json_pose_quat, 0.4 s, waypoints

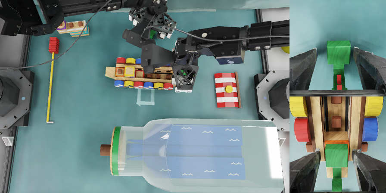R 76 -111 64, 1 -2 -100, 100 -3 1, 40. L 247 -25 18, 4 -1 -100, 45 90 1, 45. Camera -126 4 667, 21 -1 -98, 1 -100 1
{"right": {"position": [0.076, -0.111, 0.064], "rotation": [0.008, 0.717, 0.697, -0.004], "gripper": 0.040}, "left": {"position": [0.247, -0.025, 0.018], "rotation": [0.021, 0.229, 0.973, -0.001], "gripper": 0.045}}

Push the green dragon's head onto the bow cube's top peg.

{"right": {"rotation": [0.005, 0.717, 0.697, 0.001]}, "left": {"position": [0.247, -0.021, 0.016], "rotation": [0.018, 0.224, 0.974, 0.004], "gripper": 0.000}}
